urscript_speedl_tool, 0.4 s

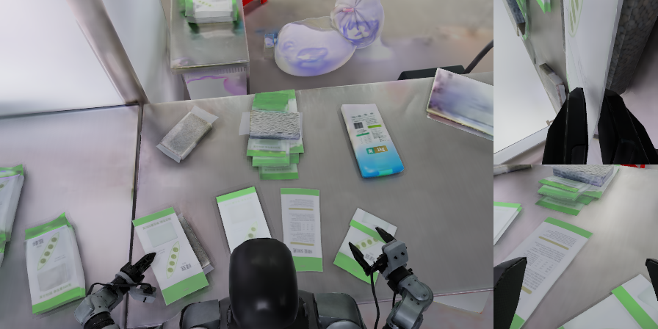R 294 838 209, -44 29 85, 89 5 45, 82. L -295 931 184, 49 46 74, -43 86 -25, 8. Camera 1001, -2 89 46, 100 2 0

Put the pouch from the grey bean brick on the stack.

speedl(in_tool([0.000, 0.000, 0.000, 0.00, 0.00, 0.00]), a=5) # right
rq_move(0) # right
speedl(in_tool([-0.002, -0.058, 0.007, 0.12, 0.03, -0.03]), a=5) # left
rq_move(255) # left
